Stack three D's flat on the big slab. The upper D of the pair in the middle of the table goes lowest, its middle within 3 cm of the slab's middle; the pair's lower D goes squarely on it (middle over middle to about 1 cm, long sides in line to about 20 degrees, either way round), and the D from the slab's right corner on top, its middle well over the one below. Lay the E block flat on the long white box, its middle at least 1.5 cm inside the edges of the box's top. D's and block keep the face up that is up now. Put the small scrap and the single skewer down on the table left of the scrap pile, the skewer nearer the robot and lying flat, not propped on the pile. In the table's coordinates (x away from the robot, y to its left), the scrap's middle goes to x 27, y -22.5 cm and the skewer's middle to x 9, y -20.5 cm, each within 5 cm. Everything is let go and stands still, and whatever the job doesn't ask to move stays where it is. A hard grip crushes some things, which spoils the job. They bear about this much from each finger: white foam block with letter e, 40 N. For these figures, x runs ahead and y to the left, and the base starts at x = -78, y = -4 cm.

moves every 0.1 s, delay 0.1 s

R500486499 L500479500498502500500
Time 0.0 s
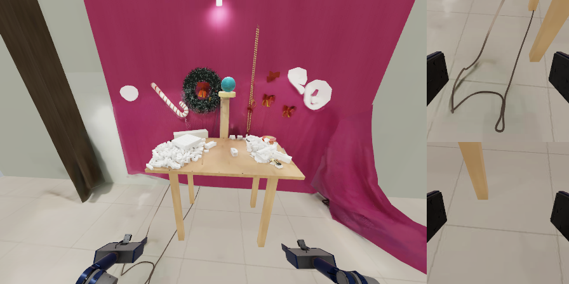C523 R598694366499569573600501500087e600643237 L402687371498564577600500502086e398642241 E500523

R498473498 L501458499497503500500
R497469497499499500500 L502449500497504501500
R497469495498499500500 L503451499496504501500
R497469493497499500492 L504450500497504501500
R496469492497499500492 L504449500497504500500
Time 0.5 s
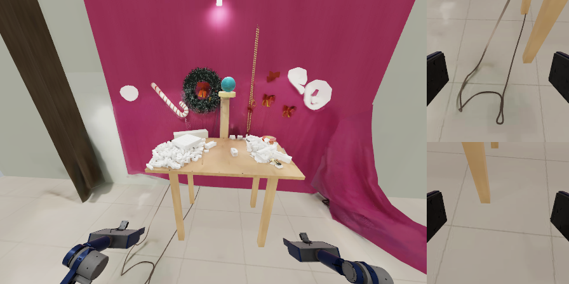C523 R597680364499570571600501501085e601642239 L403665371503568573600501495086e391640249 E500523

R495469490497498500491 L504450499497504500500
R494469489496498500493 L505449500497504501500
R494468488496498500490 L507449500497505501495
R493468488496497500492 L507448501497505500495
R493469487495497500489 L508449501497504500500
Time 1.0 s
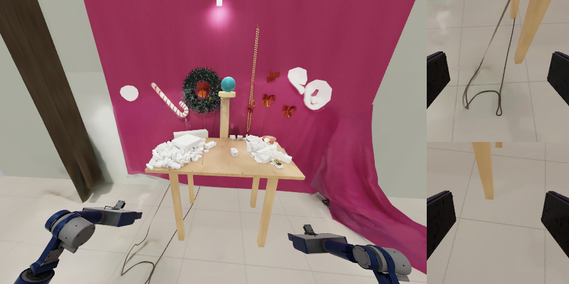C523 R595663359497575566600500505070e603642246 L406639371508573568599502486083e386632269 E500523

R493468486495498499491 L509449500497504501500
R493468486495498499488 L510448500497504501500
R493468486495497500490 L511448501497504500500
R493468486495497500488 L512448501497504500500
R493468486495497499491 L512448500497504500500
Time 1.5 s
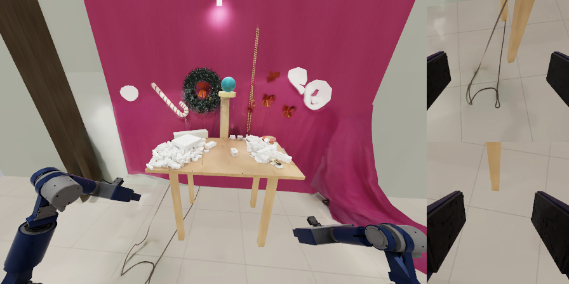C523 R591647351494581559599500510051e606638261 L411612371512578562598503478082e386615293 E500523

R494468487495497499489 L513448500497504500500
R494468487495498500492 L514448500497504500500
R494468487496498500491 L516448500497504500500
R494468488496498499492 L517448500497505499500
R495468490497498499492 L518448499495506497495
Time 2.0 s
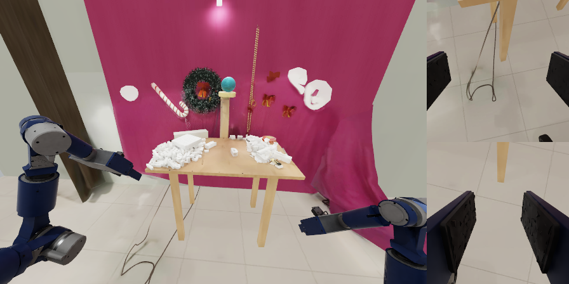C523 R588628344492586550599500515034e607627282 L418582370517582555595501469082e393588311 E500523

R496467491497498500494e507470534 L518448498494507495495
R497470493497499500494e509470530 L517455494495507494500
R499472495 L514463491495506494500
R498473496499499499500 L514466488495505494500
R499473496 L515466486496505493500
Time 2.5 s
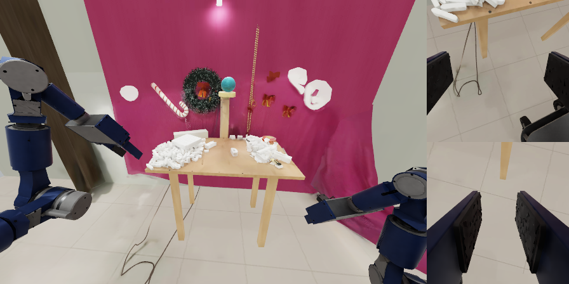C523 R586614341492588547599500517027e609614296 L425562367530585544591489460078e397566317 E500523

R500472497e512468502 L515465485496504493500e490468499
R500472498e515467501 L515465483496503493500e474471497
R501472499 L514467482498503492500
R500483499 L508479490497502497500
R500483499 L509478490497502497500e494480499
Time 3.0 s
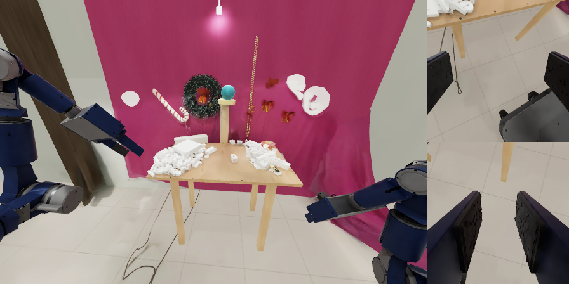C523 R587613344491588547598500519027e614612301 L433558362543582538586475456078e395564318 E500523

R501477499e514471500 L513471486497503495500e490478498
R501472499e517466501 L515468485499503493500
R501484499 L509479492498501497500
R501484499 L510478494497501499500e501479500
R501478498 L515472492499501496500e502477500
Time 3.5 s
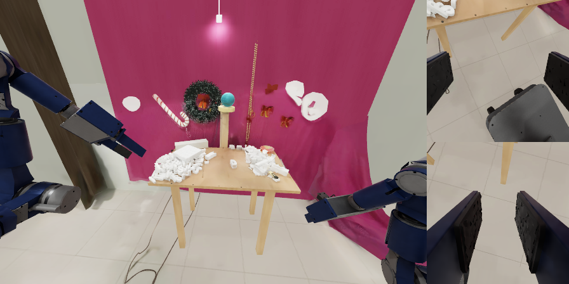C523 R588614341491588547598500519027e619611298 L441556353551580532582467454078e395563316 E500523

R500483499e515476495 L510479495498501499500
R500483499e518474495 L510479497
R502477498 L515473497500500497500
R501484499 L510479498499501499500
R500495499 L503492500
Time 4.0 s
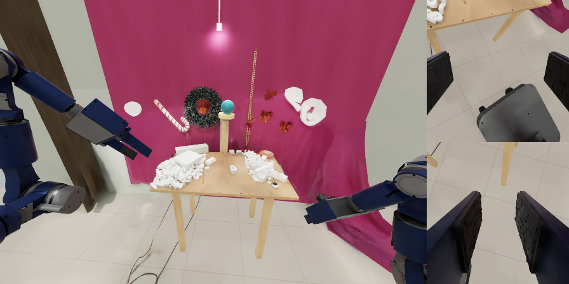C523 R587611341490588547598500520026e622608296 L445552349553579531581464453078e396561314 E500523

Re508494497
Re507496499
hold
hold
B505499501
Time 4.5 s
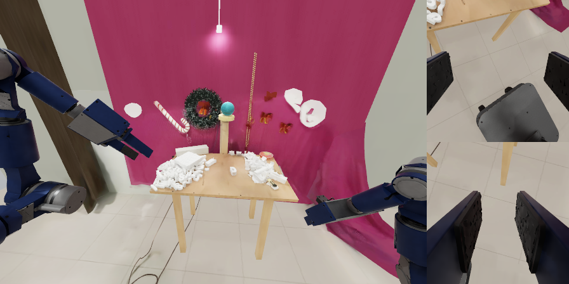C522 R588616342491588547598500519026e625611296 L447555351553579530581464453078e398564317 E500523

B510499501
B515499500
B518499500
B519499500
B519499500
B519498500
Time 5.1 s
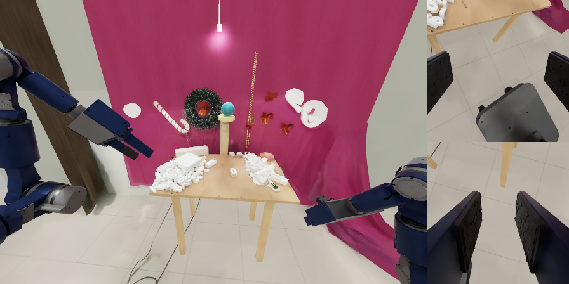C522 R588617342491588547598500520026e626612297 L447557351553579531581464454078e398565315 E500523

B519498500
B519498500
B519498500
B519499500
B518499500
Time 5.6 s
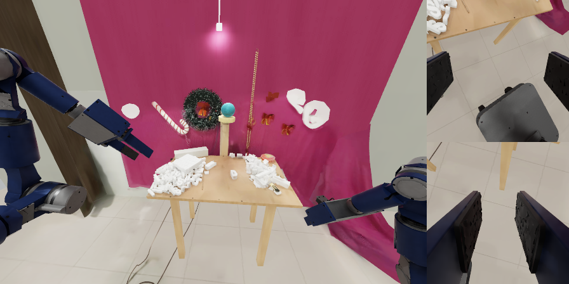C523 R586614341491588547598500518026e623609295 L444554352553579530580464452078e396562317 E500523

B518499500
B519498500
B519498500
B519498500
B519498499
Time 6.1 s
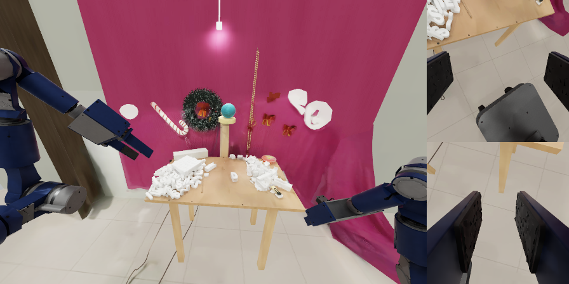C523 R586615342491588547598500518026e623610296 L445554353553579530580464453078e396563318 E500523

B519499500
B519499500
B519499500
B519498500
B519498500
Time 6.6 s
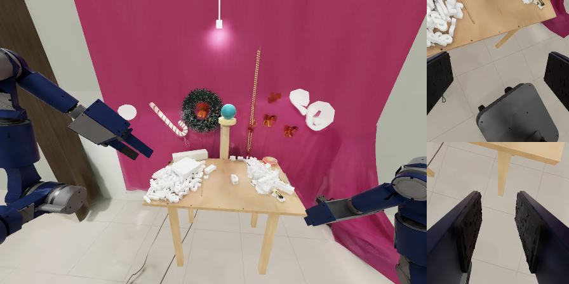C523 R580616342491588547598500518026e617611296 L439556353553579530580464452078e390564318 E500523

B519498500
B519498500
B519499500
B519499499
B519499499
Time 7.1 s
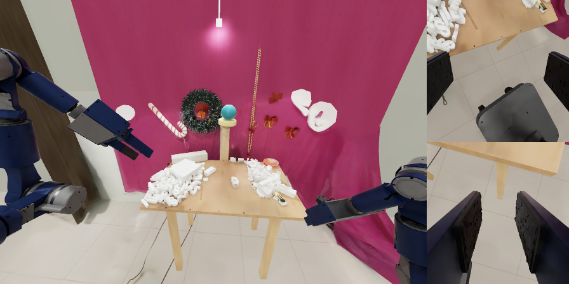C523 R586613342491588547598500518026e623608296 L445553353553579530580464452078e396561318 E500523

B519498500
B519498500
B519498500
B519499500
B519499500
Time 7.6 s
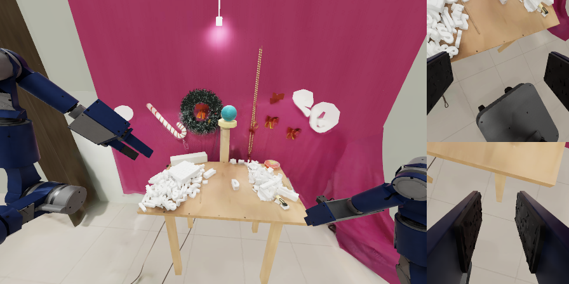C522 R586613342491588547598500519026e623608296 L445553352553579530580464453078e396561317 E500523

B519499500
B519498500
B519498500
B519498500
B519498499
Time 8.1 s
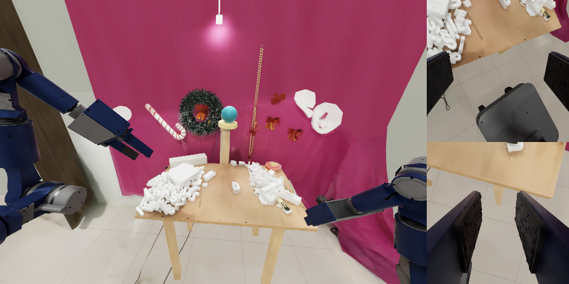C523 R586615342491588547598500519026e624610297 L445554353553579530580464453078e396563318 E500523

B519499499
B519499500
B519499500
B519498500
B519498500
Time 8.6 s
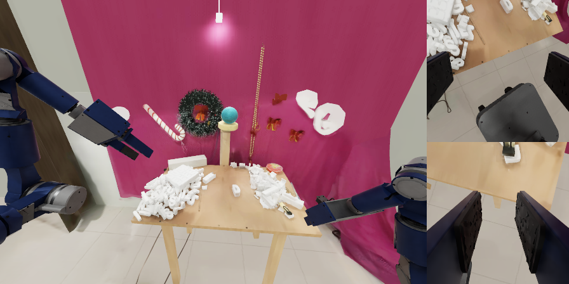C523 R587616340491588547598500519026e624611295 L446555350553579530581464453078e397563316 E500523

B519498500
B519498500
B519499499
B518499500
B518499500
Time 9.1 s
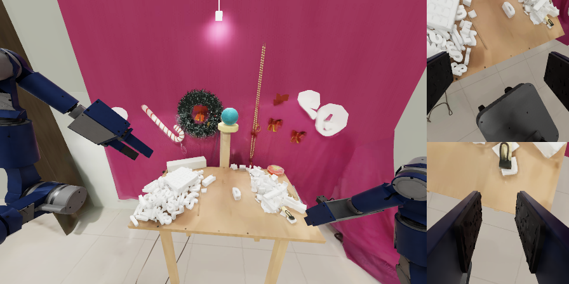C523 R585613343491588547598500518026e623608297 L444552353553579530580464452078e395561319 E500523

B518498500
B519498500
B519498500
B519498499
B519499499
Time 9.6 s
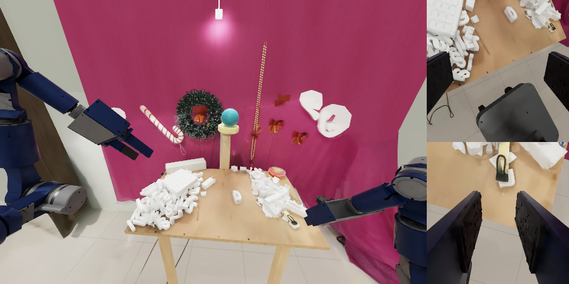C523 R586615342491588547598500520026e623610297 L444554351553579531581464454078e396562315 E500523

B519499500
B519499500
B519498500
B519498500
B519498500
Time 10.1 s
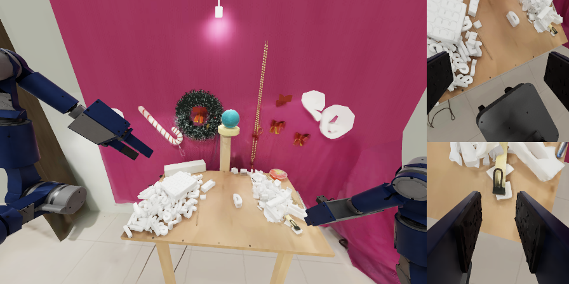C523 R588612344491588547598500519026e626607299 L447551354553579531581464453078e398559319 E500523

B519498500
B519499500
B519499500
B519499500
B519498500
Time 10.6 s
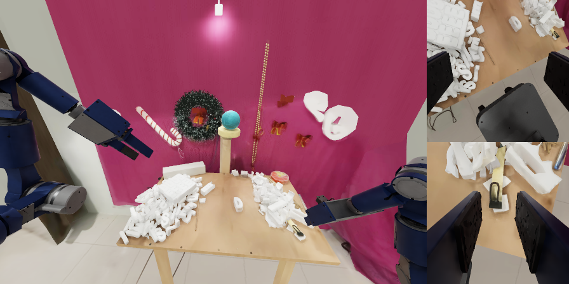C523 R585615343491588547598500518026e622610297 L444554353553579530580464452078e395562319 E500523

B519498500
B519498500
B519498500
B519499499
B519499499
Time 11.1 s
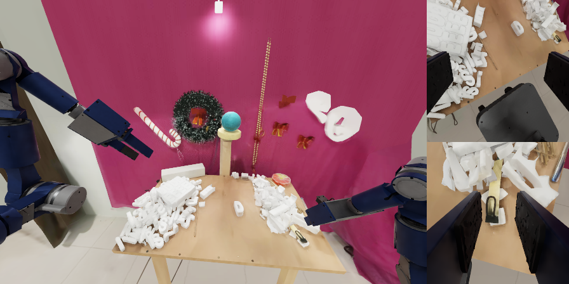C523 R587611343491588547598500518026e624606297 L446550354553579530580464453078e397558319 E500523

B519499500
B519498500
B519498500
B519498500
B519498500
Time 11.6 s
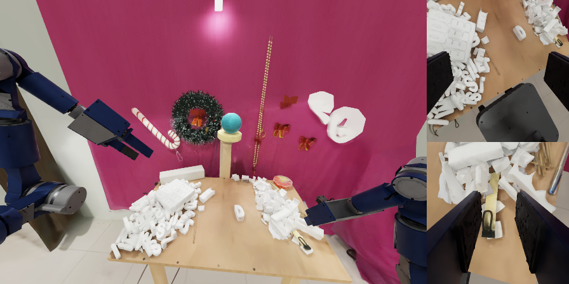C523 R584617343491588547598500519026e621612297 L443557353553579530581464453078e394565318 E500523

B519499500
B519499500
B519499500
B519498499
B519498499
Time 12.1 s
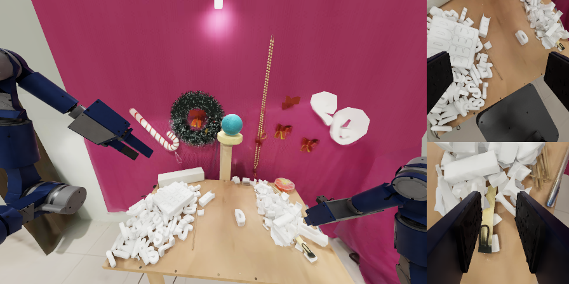C523 R586614341491588547598500518026e623609295 L445554352553579530580464452078e396562317 E500523

B519498500
B519498500
B519499500
B519499500
B519499500
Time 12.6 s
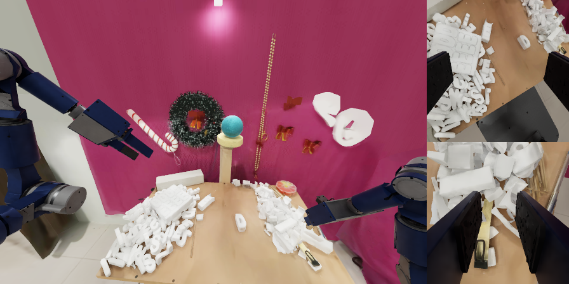C523 R585614341491588547598500518026e622609295 L444554352553579530580464452078e395562318 E500523

B519498500
B519498500
B519498500
B519498500
B519499500
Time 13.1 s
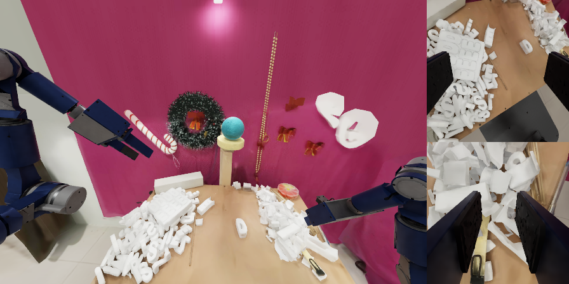C523 R587614345492588547598500518026e623609299 L446553357553579530580464452078e397561322 E500523

B519499500
B519499499
B519498499
B519498500
B519498500
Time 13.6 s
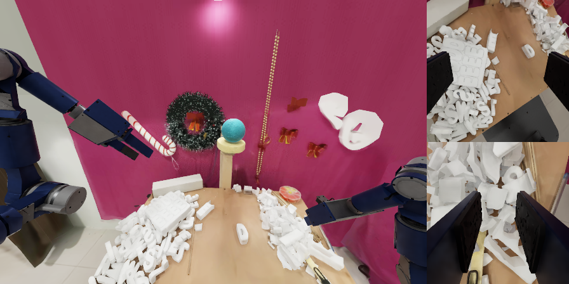C522 R585611345491588547598500519026e623606300 L444550354553579531581464453078e396559319 E500523

B519498500
B519499500
B519499500
B519499500
B519498500
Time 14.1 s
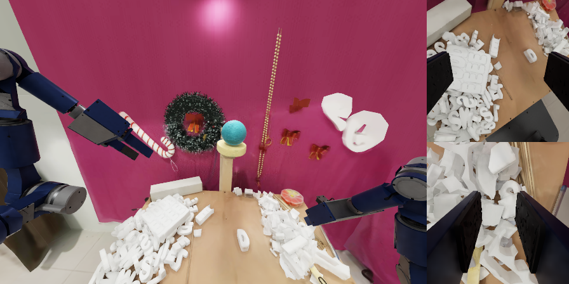C523 R585611340491588547598500519026e623606294 L444550349553579531581464453078e395558314 E500523

B519498500
B514498500
B509499500
hold
hold
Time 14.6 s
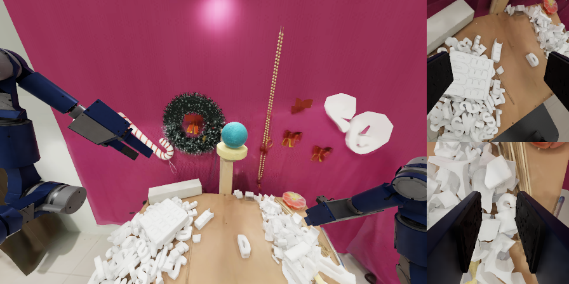C523 R585614341491588547598500519026e622609295 L443554350553579531581464453078e395562314 E500525

hold
E500630
E500630
E500588
E500526
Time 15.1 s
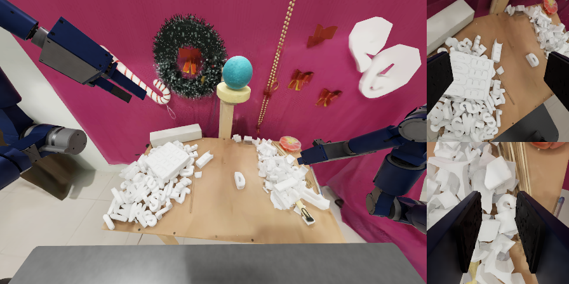C543 R590610335491588547598500518026e627605289 L449550345553579530580464452078e400558311 E500544

hold
hold
L504505502498499501500e503502501
L515519506494496502500e511508501
L529538511489493503500e521518502
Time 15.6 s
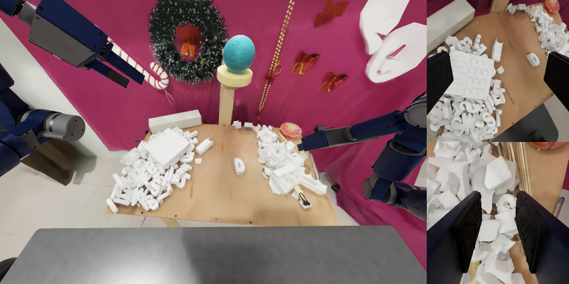C549 R585610336491588547598500519026e622605291 L445552347552581529582464455078e397559312 E500549

L542557513486490506500e531526501
L553573511485488509500e540532498
L561584505486487511500e546537494
L565589497488487512500e551539488
L568588488493488512500e554538482
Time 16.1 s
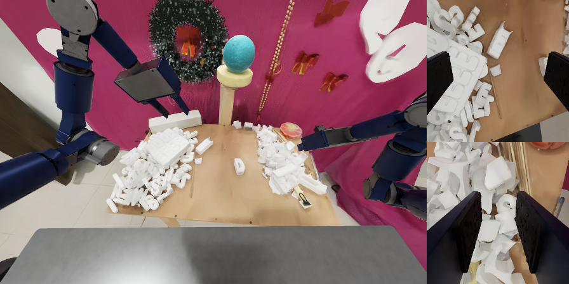C549 R585610336491588547598500518026e622605291 L471587353534593517594469483078e416574310 E500549

L570580479498489512500e555536476
L571568473503491510500e555530471
L569552470508494507500e551525469
L566535469510496503500e545519468
L561520472511497500500e539512470
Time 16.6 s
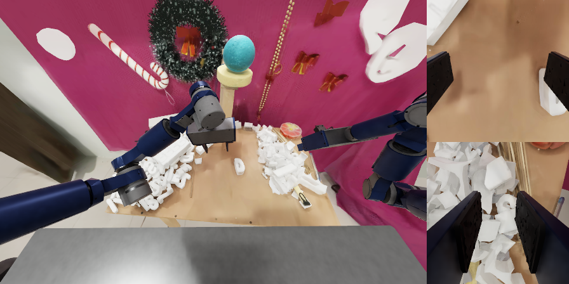C549 R585610336491588547598500518026e622605291 L507623342514596525599486500078e442590298 E500549

L551508476511498498500e532507474
L539501481509499497500e523504480
L523498489505500498500e514501488
L508499496e506500495
hold
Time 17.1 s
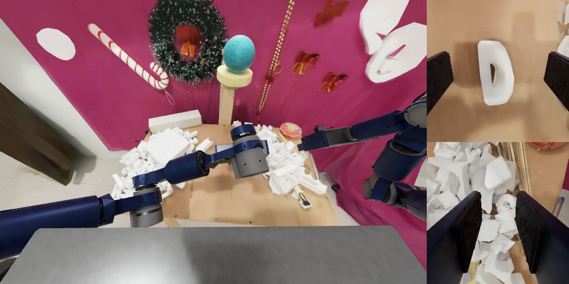C549 R585610336491588547598500518026e622605291 L527627333515591539599483501078e456593288 E500549

hold
hold
hold
L501502500496497504487
L501506499493494508487
L502505498492493508486e528473487
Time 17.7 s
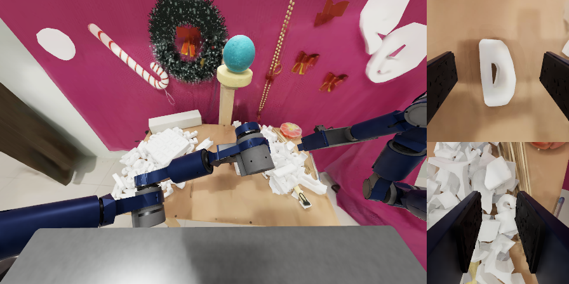C549 R585610336491588547598500518026e622605290 L527628333508594535599490506067e460589286 E500549

L501505499492492508490e528469487
L502506498494494506492
L502505499496497504495
L500506500498499502500
L501505500
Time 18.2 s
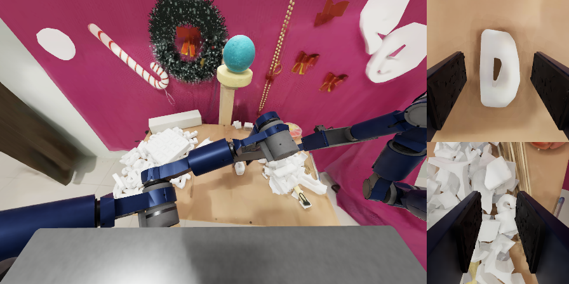C549 R585610336491588547598500518026e622605290 L527632332496597525599500515054e468579283 E500549

L500505500
L500504500
L500502500500499500472
L500500500500500500472
L500500500500500500489
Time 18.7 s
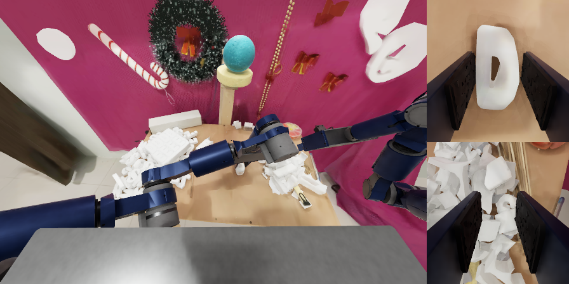C549 R585610336491588547598500518026e622605290 L527634332496597525599500515034e469579283 E500549

L500500500500500500493e504500495
L500489500500500500493e505495496
L500480499499500500493
L485467504501507499490
L470459508502515499490
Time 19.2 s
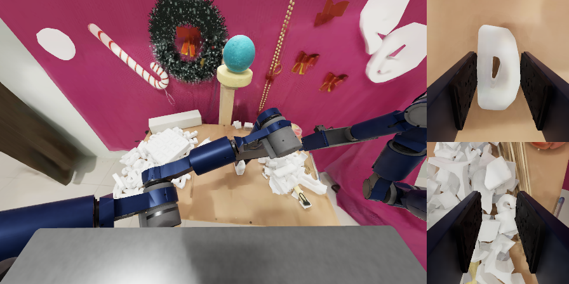C549 R585610336491588547598500518026e622605290 L527627332497597525599499513034e468578283 E500549

L458465511501516499490
L454469512501516499490
L452471512502516499490
L452471512502516498490
L472484508501508499490
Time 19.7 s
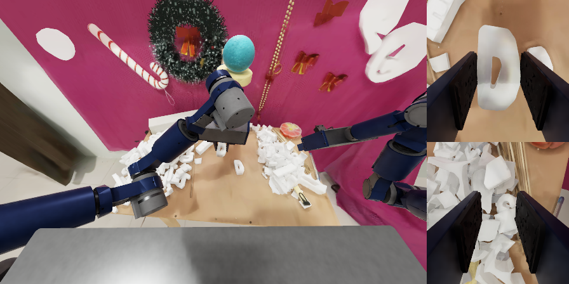C549 R585610336491588547598500518026e622605291 L505609337508596527598498481034e455585292 E500549

L491496504
hold
hold
L496502503e497501501
L486507508499501499490e486506506
L472512514498502499490e471510512
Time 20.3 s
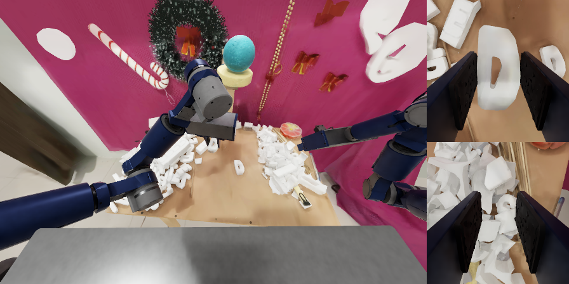C549 R585610336491588547598500518026e622605290 L499607339510596527597497476034e449587296 E500549

L459515519499502499490e458513516
L449515521499503499490e447514517
L441513520500503499490e439511516
L437509516501503500490e434508513
L437505512501504500490e435504508
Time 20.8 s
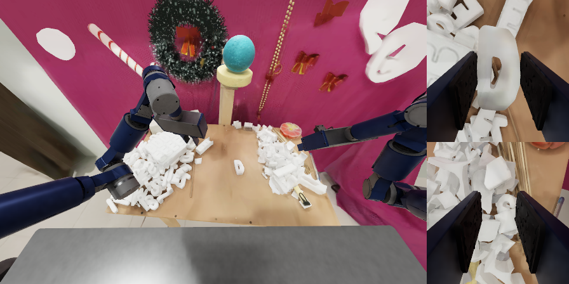C549 R585610336491588547598500518026e622605291 L472615348513596525595495470034e422593303 E500549

L442501507501504500490e439500504
L450498503502503501490e447497501
L461497501502503501490e460496499
L476498500e476498498
L491499501e491499499
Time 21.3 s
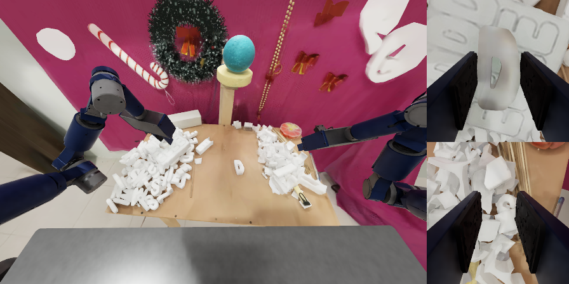C549 R585610336491588547598500519026e622605291 L450614349514596526593496464034e398593304 E500549

L498499501
hold
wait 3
L499503502
L500506502
L500507501
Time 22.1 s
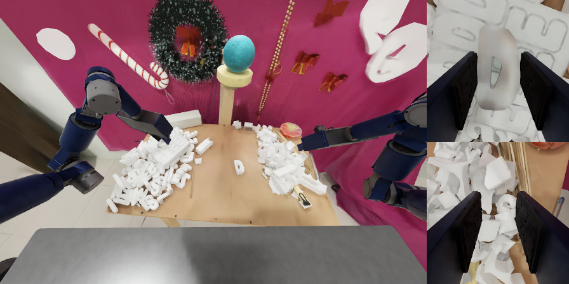C549 R585610336491588547598500519026e622605291 L449615349515595526593496463034e396593304 E500549

L500507500
L500505500
L500503500
L499502500500500501516
L499501500500500501516
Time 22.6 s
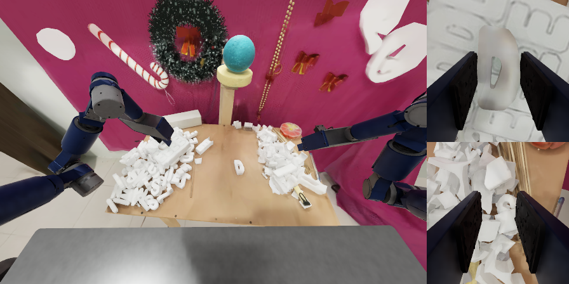C549 R585610336491588547598500519026e622605291 L449618349514595526593496464038e395594303 E500549

L500500501501500500507
hold
L500489500
L500479500
L516467497499493497514
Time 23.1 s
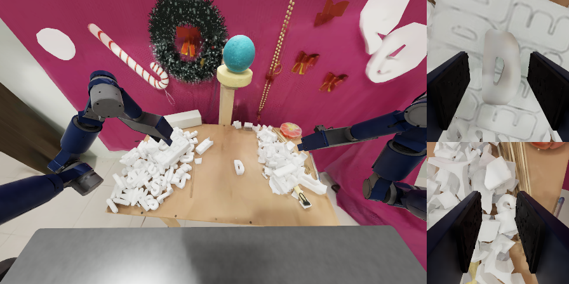C549 R585610336491588547598500519026e622605290 L449615349514595527593497464048e396593304 E500549

L531459493498486495514
L522473496499492497500
L507492500
L500500500
hold
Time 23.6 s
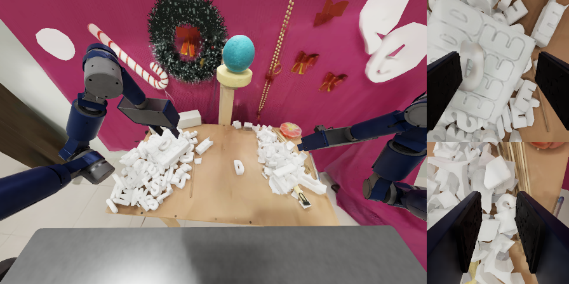C549 R585610336491588547598500519026e622605291 L457604348515595526596492475062e407586308 E500549

hold
L506503501499499500500e505501500
L523512500497496499500e517504498
L544523497496494497500e531509495
L562531493495493497500e544512491
L574536488494491498500e554511486
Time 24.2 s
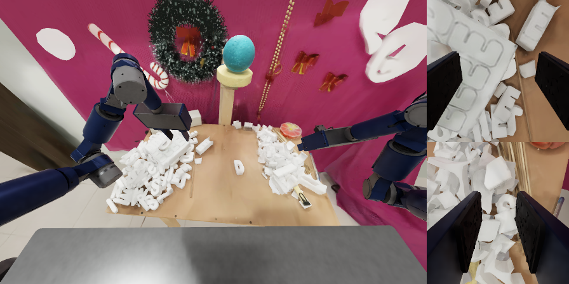C549 R585610336491588547598500519026e622605291 L473613347515596522598489484062e418589305 E500549

L582536483496491498500e560509481
L584532478498492498500e560506476
L581525475500493498500e558501474
L574516475502494498500e552497473
L562508477504495498500e543494475
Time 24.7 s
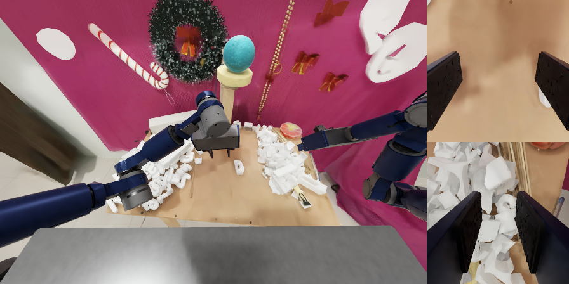C549 R585610336491588547598500518026e622605290 L510627338514597521599485499062e444591297 E500549

L546502482504496498500e531494480
L527500489502498498500e518495488
L511500496e507498495
L503499499
hold
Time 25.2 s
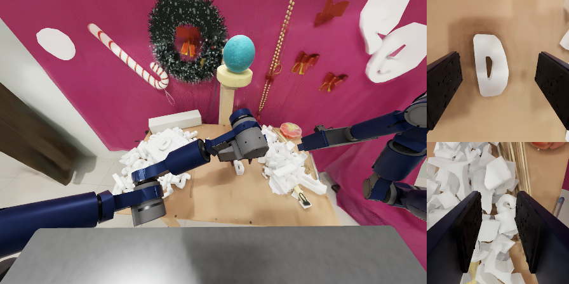C549 R585610336491588547598500518026e622605290 L527629332516595526598483503062e457589289 E500549

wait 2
L499504500500497505500
L498508500500494509500
L500507500499493509492
L500507500499493509492e525478485
L501506500500495507495e521485485
